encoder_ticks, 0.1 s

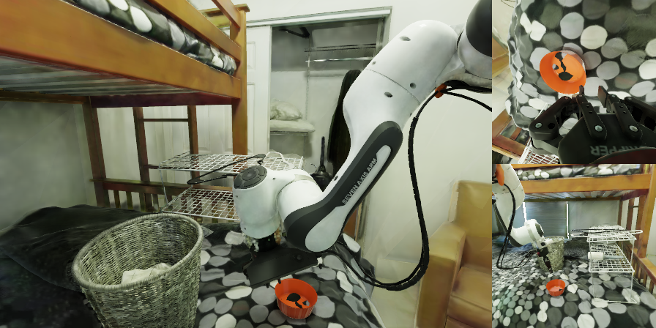R joints -9 25 34 -124 -55 135 85, 529 175 119, 18 -32 -93, 35 90 -24, 30. Camera 82 521 556, 84 -50 -21, -51 -86 0
1951,2335,2432,635,1422,3584,3011,30

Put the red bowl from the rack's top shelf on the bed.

1941,2336,2435,633,1440,3575,2986,30
